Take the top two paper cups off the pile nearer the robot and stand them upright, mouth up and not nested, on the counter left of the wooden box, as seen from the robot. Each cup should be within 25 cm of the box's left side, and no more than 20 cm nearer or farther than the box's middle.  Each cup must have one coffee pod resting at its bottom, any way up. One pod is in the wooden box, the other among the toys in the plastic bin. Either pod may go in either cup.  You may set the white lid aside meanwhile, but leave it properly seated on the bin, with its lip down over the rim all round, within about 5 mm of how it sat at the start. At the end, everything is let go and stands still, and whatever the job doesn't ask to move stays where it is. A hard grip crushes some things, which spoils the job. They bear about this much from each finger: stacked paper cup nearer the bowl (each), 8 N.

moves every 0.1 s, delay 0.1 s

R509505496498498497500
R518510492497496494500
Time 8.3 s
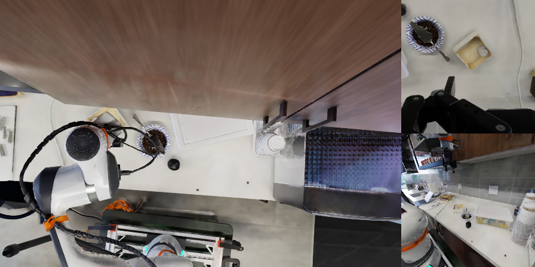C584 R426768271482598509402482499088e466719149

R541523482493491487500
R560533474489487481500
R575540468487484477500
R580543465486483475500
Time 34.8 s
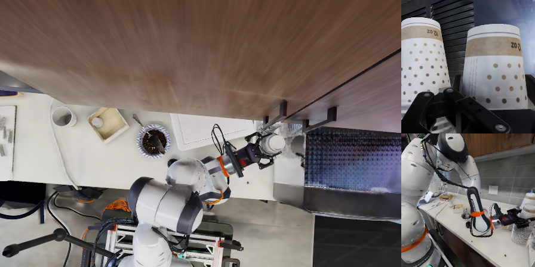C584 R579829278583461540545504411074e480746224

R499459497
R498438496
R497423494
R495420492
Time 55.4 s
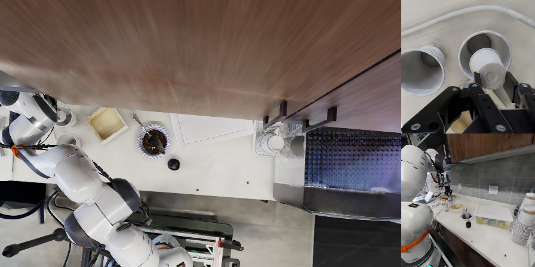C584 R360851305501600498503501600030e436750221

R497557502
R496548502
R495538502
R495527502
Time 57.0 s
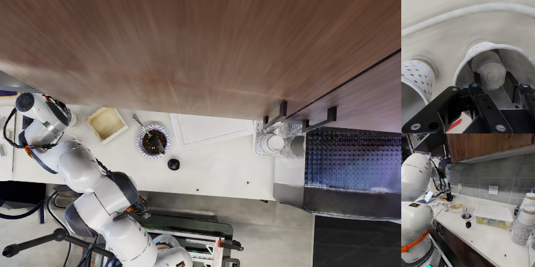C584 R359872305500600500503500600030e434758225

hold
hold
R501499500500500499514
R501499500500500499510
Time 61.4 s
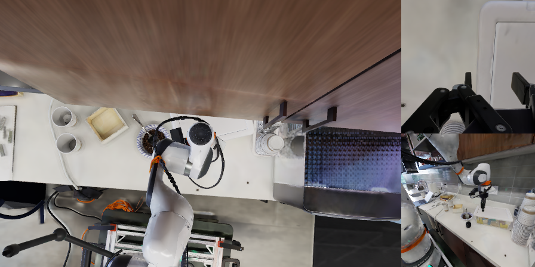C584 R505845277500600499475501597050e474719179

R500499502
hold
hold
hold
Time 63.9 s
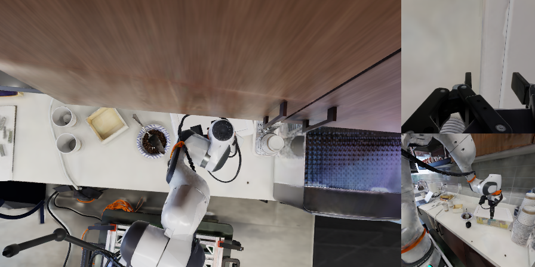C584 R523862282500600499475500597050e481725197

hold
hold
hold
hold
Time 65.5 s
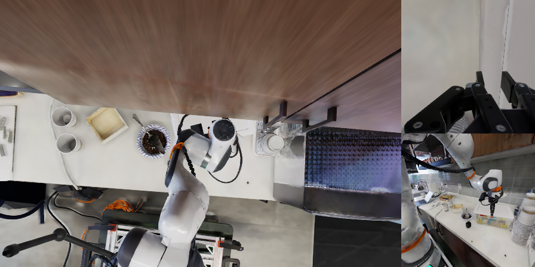C584 R522854281499600501478499598024e479723191

R463485415498519499490
R462489408499520499490
R470490408500519498490
R480490409501518498490
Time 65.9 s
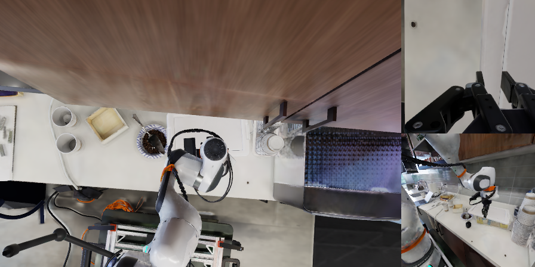C584 R513851262498600498495501600024e474719173

R494490412501516497490
R505491414501514497490
R516494421501511497490
R523497428501509497490
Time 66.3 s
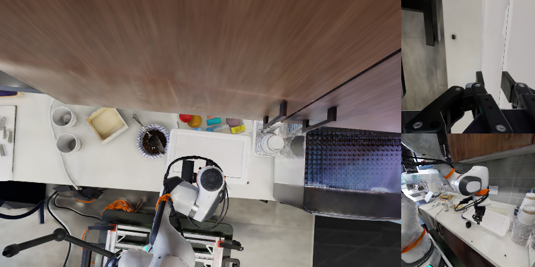C584 R513850237498600499512501599024e467718152

R529501439501504497490
R533505447
R538509456500497498490
R542513463499496498490
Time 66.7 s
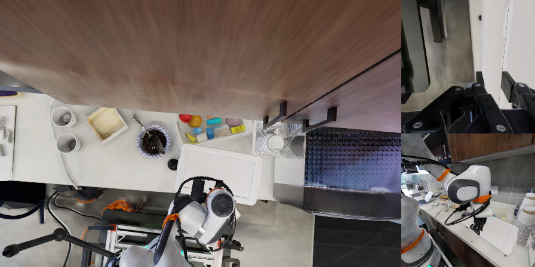C584 R523851222498600500516500599024e464720144

R540522472499495498490
R538532478498495497490
R528541487497495498490
R521547494497496498490
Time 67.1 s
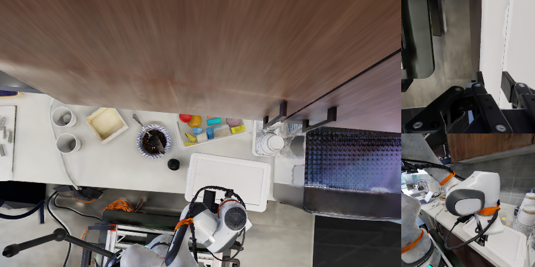C584 R532858216499600503513497599024e469719150

R514550500496496498490
R510552505497497499490
R508552508497498500490
R508552508497498500490
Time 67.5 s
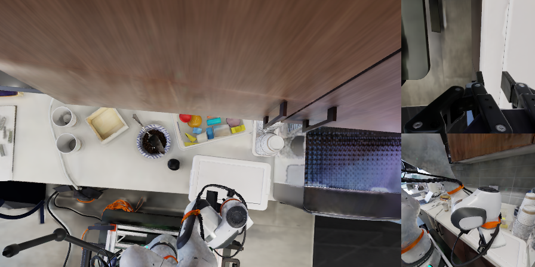C584 R534872216499600502511498599025e479719167

R509545506497498499490
R508537505497497498490
R506529505497497499490
R504522505
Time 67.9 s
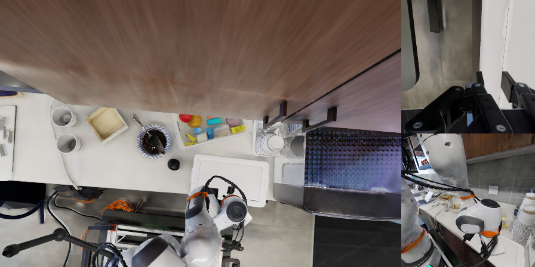C584 R535884218500600500510500599025e487722184

R504516504
R504512503
R503507502
R502504502
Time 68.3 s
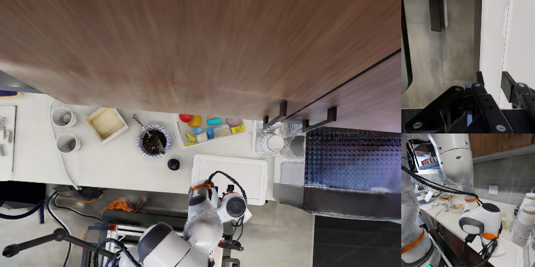C584 R536888218500600499509501600025e489725192

R501501502
hold
hold
hold
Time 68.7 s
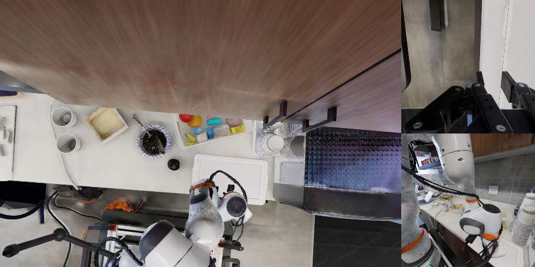C584 R536889219500600499509501600025e490726192

hold
hold
hold
hold
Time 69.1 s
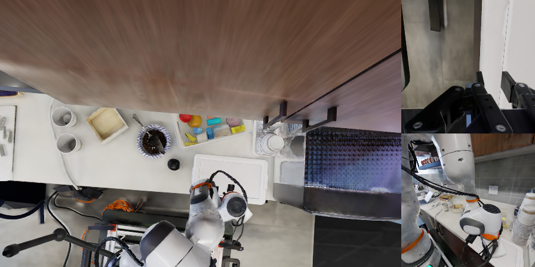C584 R536889219500600499509501600025e491726192

hold
R499499500500500500531
R500499500500500500531
R500489500500500500531
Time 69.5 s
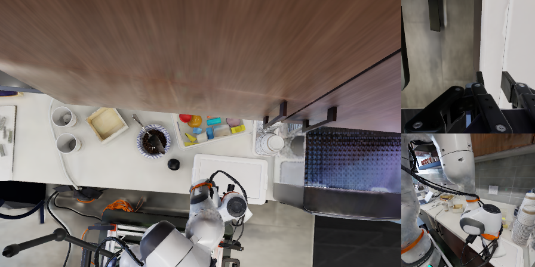C584 R537889219500600499508501600033e490726192

R500479500500500500522
R497461502500499500514
R490447504500498502500
R478432516499487504500
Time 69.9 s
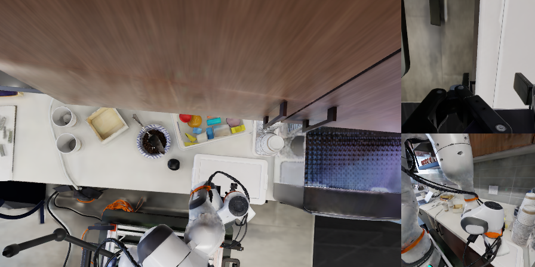C584 R540882220502600498505502600055e487723184

R469422527499477505500
R463425542497463506500
R463431551496453506500
R464447555494446506500
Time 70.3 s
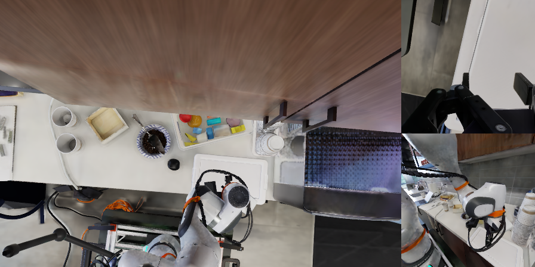C584 R533863229498600497479503598055e480718167

R467461556492442505500
R469475557490441505500
R470484559490441505500
R471493563489441504500
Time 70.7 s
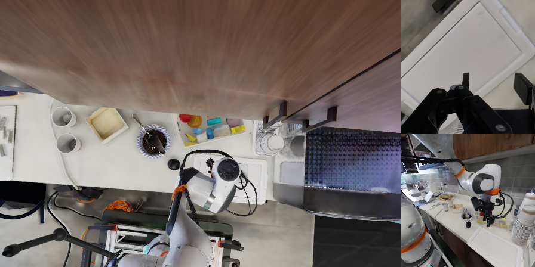C584 R520848250497600491422503563055e477718166

R472500566489440504500
R470509571488441503500
R469515575488443503500
R470524572490455502500
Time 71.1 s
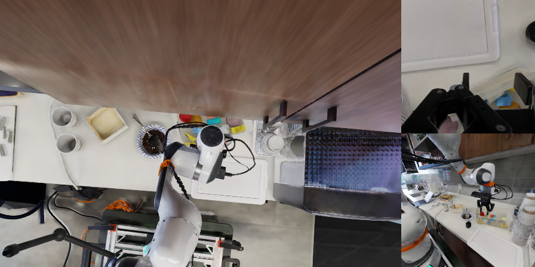C584 R509846270501599485400502505055e475720182

R473529567491466501500
R482528550492479500500
R490524535494489499500
R498515519495495499500
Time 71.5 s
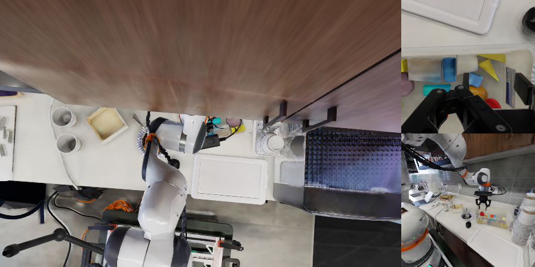C584 R500853287505598482403501476055e472725198

R502508508496498499500
R503503502496500500500
R502501499497500500500
R502502498497500499500
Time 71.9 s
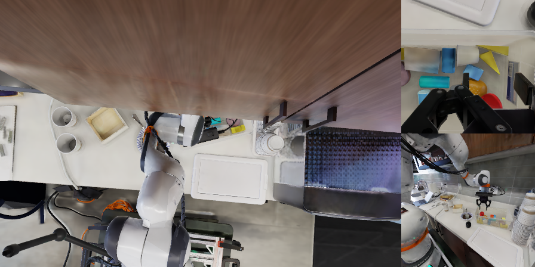C584 R499855290505598481403500474055e471727203

R503503497497501499500
R503503498
R503503499
R502502500
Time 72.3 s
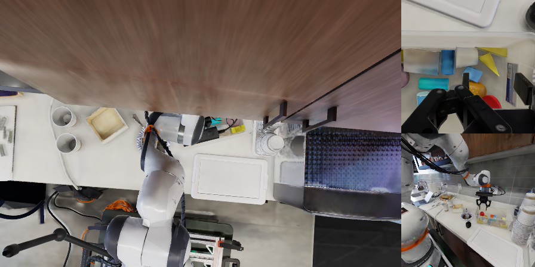C584 R500855289505598479403500474055e471728204

hold
hold
hold
hold
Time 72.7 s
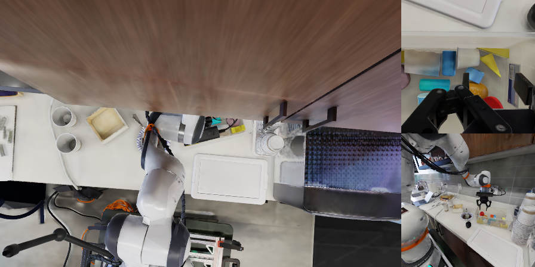C584 R500856290506597478403500474055e471728205

hold
hold
hold
hold
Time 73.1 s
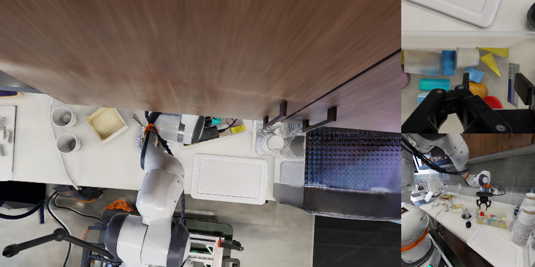C584 R500856290506597478403500475055e471728205

hold
R504509499500499498500
R507519499501498496500
R513537498502498493500
R517553499503497491500
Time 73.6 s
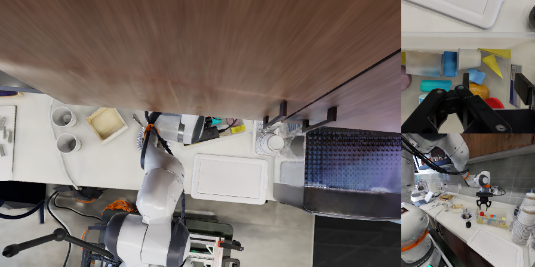C584 R501858289509597478403503474055e471730207

R515557497503497492500
R512553496502498494500
R509544496502499496500
R507536496502499498500
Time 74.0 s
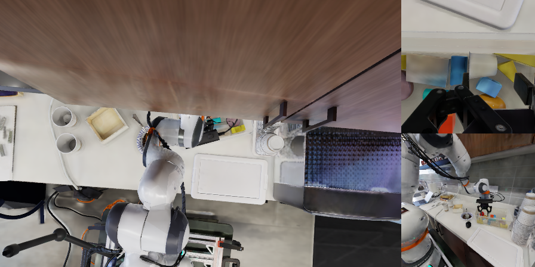C584 R505874288515597479404509473055e470734213

R506528497
R505523497
R504519497
R503516497
